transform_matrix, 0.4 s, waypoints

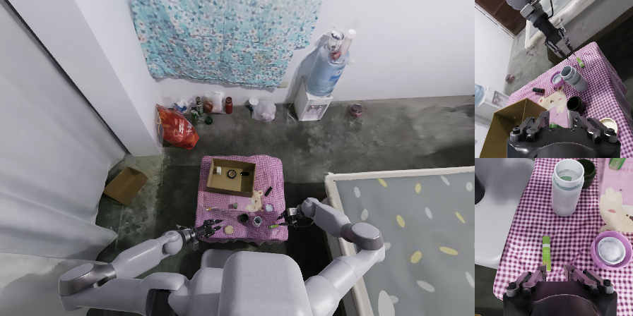R 380 -238 35, -11 42 -90, 97 25 0, 26. L 317 97 205, 45 -71 -54, -77 0 -64, 28. Camera 78 26 1446, 46 1 -89, 7 -100 2
right matrix: -0.226 0.968 -0.109 0.380 0.874 0.251 0.417 -0.238 0.431 -0.001 -0.902 0.035; gripper: 0.026
left matrix: -0.456 -0.766 0.453 0.317 -0.703 -0.002 -0.711 0.097 0.546 -0.643 -0.538 0.205; gripper: 0.028

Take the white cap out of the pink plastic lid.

right matrix: -0.258 0.966 0.002 0.471 0.966 0.258 -0.003 -0.182 -0.004 0.001 -1.000 0.080; gripper: 0.053
left matrix: -0.455 -0.766 0.453 0.317 -0.704 -0.002 -0.710 0.097 0.545 -0.643 -0.539 0.205; gripper: 0.029
